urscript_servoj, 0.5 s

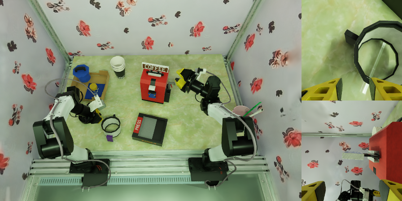R joints 3 84 40 45 -49 89, 387 -152 265, 61 80 1, 2 0 -100, 60. L joints 12 86 54 -61 32 73, 243 264 96, 6 -53 -85, -87 -44 21, 32. Camera -158 -15 985, 49 0 -87, -1 -100 -1
servoj([0.0531, 1.4719, 0.6927, 0.7932, -0.8569, 1.5573]) # right
rq_move(91) # right
servoj([0.2081, 1.4969, 0.9369, -1.0565, 0.5611, 1.2674]) # left
rq_move(167) # left

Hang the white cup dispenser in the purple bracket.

rq_move(90) # right
servoj([0.1702, 1.5153, 0.8998, -0.9586, 0.6374, 1.2610]) # left
